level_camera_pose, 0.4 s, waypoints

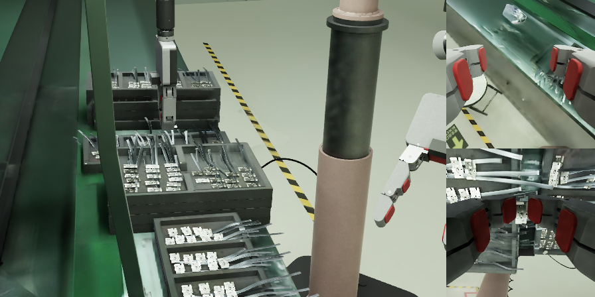R -166 718 1702, -3 100 -1, -20 1 98, 16. L 332 590 929, -44 66 -61, -82 -2 57, 106. Base. Camera 890, 0 42 91, 100 0 0
R458680675497600499480501598016 L583647482456566439418498557106 B500500500

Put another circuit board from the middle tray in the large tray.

R473685657498600498481501598016 L583647482456566439418499557106
